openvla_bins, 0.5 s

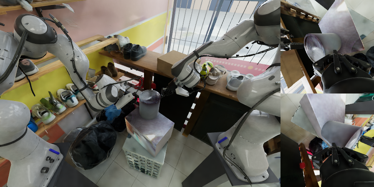R 163 25 941, -59 60 54, -75 -16 -64, 0. L -27 72 897, 60 46 66, -75 60 27, 0. Camera 624, -2 -73 -69

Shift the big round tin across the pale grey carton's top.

125 132 126 128 130 127 1 139 126 129 127 128 129 0
